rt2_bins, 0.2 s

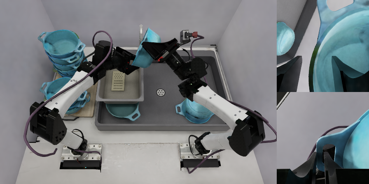R 294 -11 486, 56 69 46, 62 2 -79, 11. L 350 21 317, 58 -68 -45, 42 -23 88, 46. Camera -190 30 975, 50 -2 -87, -1 -100 2

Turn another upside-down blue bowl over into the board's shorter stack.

0 128 128 128 128 128 128 255 128 128 128 128 127 129 127
